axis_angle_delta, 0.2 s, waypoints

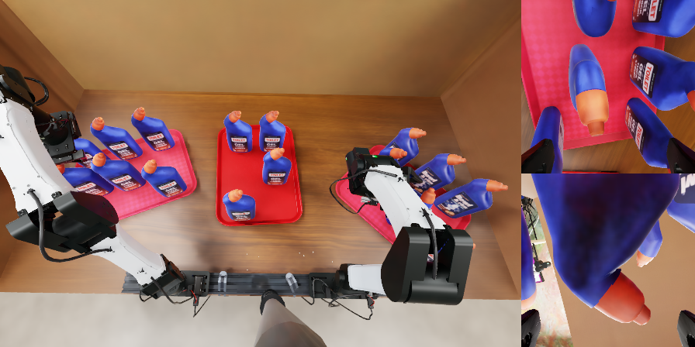R 220 -424 210, -9 -96 -27, 97 -15 21, 86. L 319 477 280, 20 13 -97, 90 37 23, 72. Camera 5 6 811, 42 -1 -91, 1 -100 1

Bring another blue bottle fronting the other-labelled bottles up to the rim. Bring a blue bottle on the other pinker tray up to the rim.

right position: -0.1 0.5 -0.3; rotation: 0.91 -0.31 -0.26 9.1; gripper: 8.6
left position: 0.0 0.0 0.0; gripper: 7.2
